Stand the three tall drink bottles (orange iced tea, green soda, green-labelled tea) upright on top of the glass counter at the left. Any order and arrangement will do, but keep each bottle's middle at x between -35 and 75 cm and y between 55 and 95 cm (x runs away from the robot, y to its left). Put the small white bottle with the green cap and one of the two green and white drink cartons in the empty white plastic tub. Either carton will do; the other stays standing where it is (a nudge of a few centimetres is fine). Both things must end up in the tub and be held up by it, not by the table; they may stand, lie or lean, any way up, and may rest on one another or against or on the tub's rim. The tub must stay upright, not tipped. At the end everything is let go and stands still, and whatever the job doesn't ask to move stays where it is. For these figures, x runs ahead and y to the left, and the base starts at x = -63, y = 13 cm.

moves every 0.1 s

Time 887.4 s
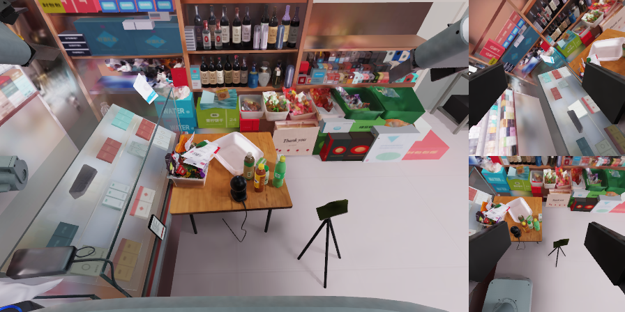C545 R599560372500571570600498503088e659566308 L393541382498545589570564469088e361585322 E500543

B505498507
R498498500 B510497510
R498498500 B514496514
B517495517
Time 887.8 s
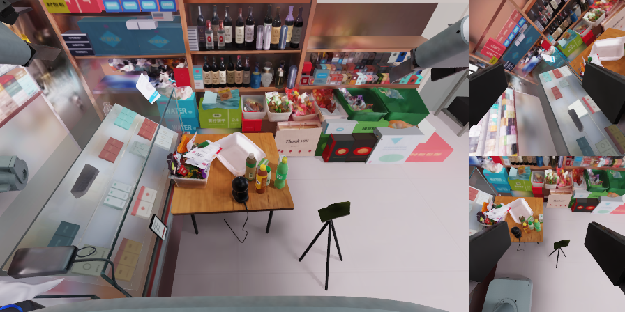C545 R601559373499571570600498504088e662566308 L395540380497545589571564470088e364584319 E500543

B518494518
B518494518
B519494518
B519494518
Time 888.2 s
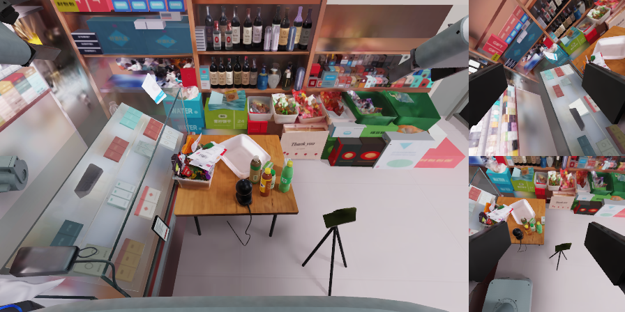C545 R601556377499571570600498504088e662562312 L396537385497545589570564470088e364581324 E500543

B519494518
B518493518
B518493518
B518493518
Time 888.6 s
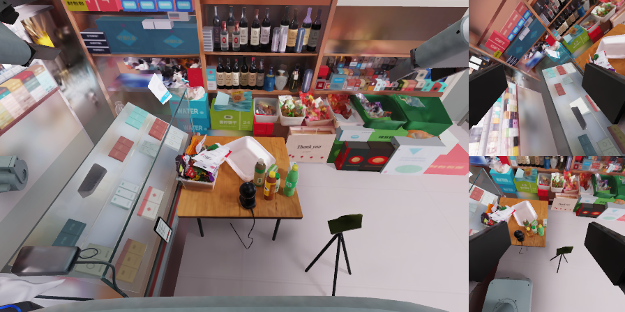C545 R599555370498571570600498504088e660562306 L393537376497545589571564470088e362580315 E500543

B518494517
B519494518
B519494518
B519494518
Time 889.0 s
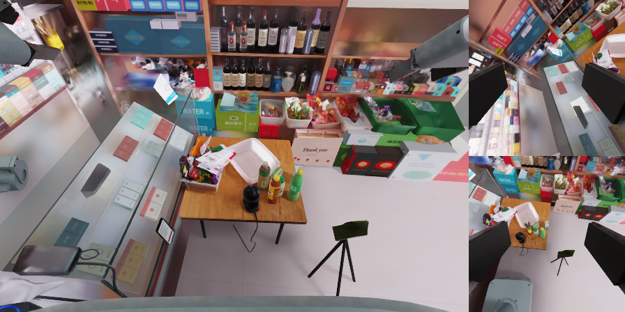C545 R599556369499571570600498504088e660563305 L393537377497545589570564470088e361581317 E500543

B518494518
B518494518
B518494518
B518493518
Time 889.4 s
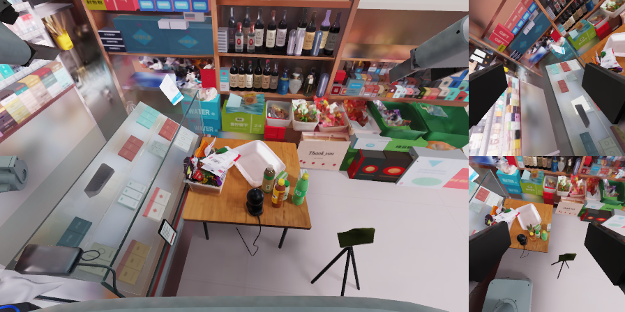C545 R599558374498571570600498505088e660564310 L393539378496545589571564471088e362582317 E500543

B518493518
B518493518
B518494518
B518494517
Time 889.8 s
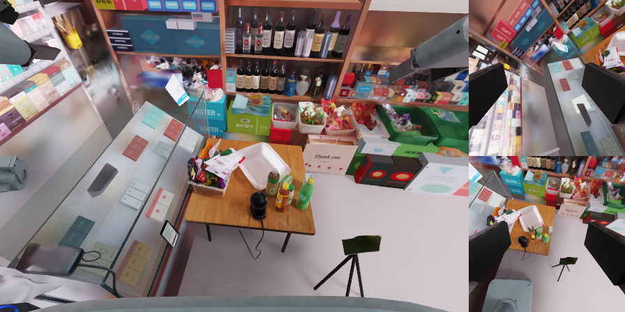C545 R595558375498571570600498505088e657565311 L390540379496545589571564471088e359583318 E500543

B519494518
B519494518
B519493518
B518493518
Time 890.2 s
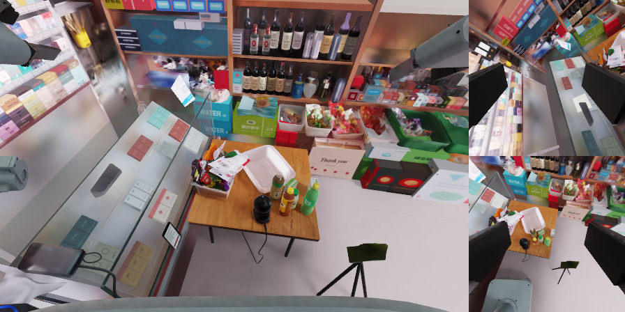C545 R604556376499571570600498504088e665563311 L398537382497545589571564470088e366581321 E500543

B518493518
B518494518
B518494518
B518494518
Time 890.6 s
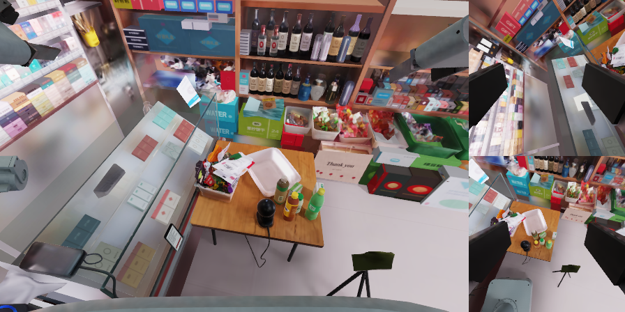C544 R602554375499571570600498503088e662561310 L396535384498545589570564470088e364579323 E500543

B518494518
B518494518
B518493518
B518493518
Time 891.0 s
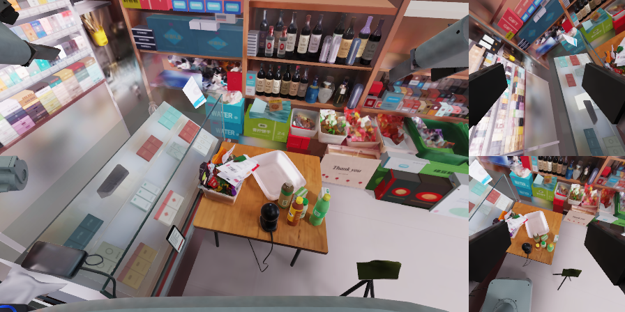C545 R599558373498571570600498505088e661565310 L393540378496545589571564471088e362583317 E500543

B518493518
B518494517
B518494518
B518494518
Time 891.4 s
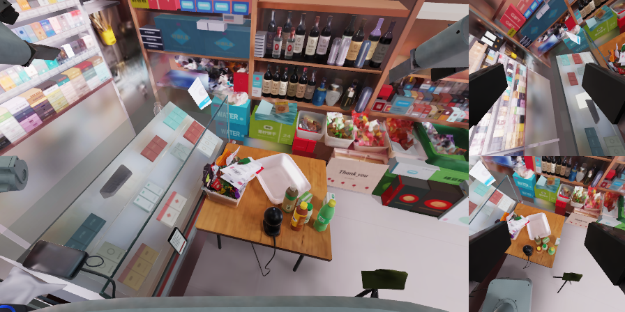C545 R601559372499571570600498504088e662566308 L396540379497545589571564470088e364584318 E500543

B518494518
B519494518
B519494518
B519494518
